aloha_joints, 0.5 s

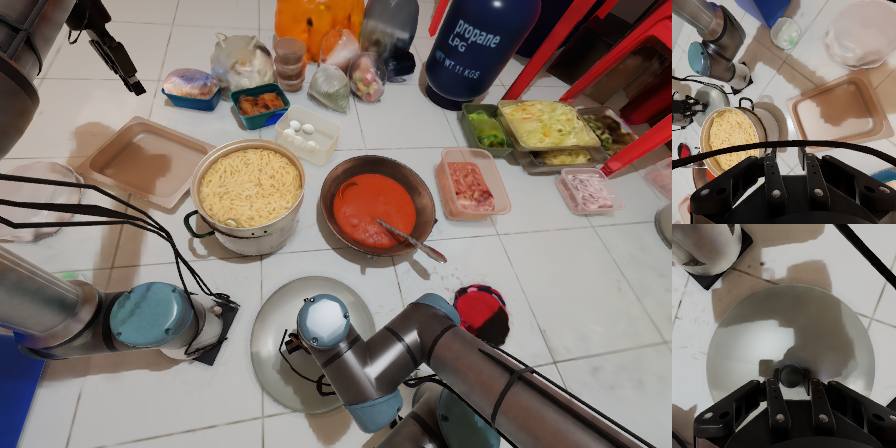R joints 143 -106 146 -131 -90 9, 66 2 61, 1 1 -100, -70 72 0, 39. L joints 113 -82 80 -73 -103 50, 412 558 331, -14 -31 -94, 39 85 -34, 36. Camera 2 14 773, 47 3 -88, 29 -95 12
[1.971, -1.432, 1.393, -1.267, -1.803, 0.870, 0.42, 2.492, -1.848, 2.551, -2.283, -1.573, 0.156, 0.45]

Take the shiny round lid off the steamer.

[1.971, -1.432, 1.393, -1.267, -1.803, 0.870, 0.41, 2.493, -1.846, 2.550, -2.275, -1.573, 0.150, 0.68]
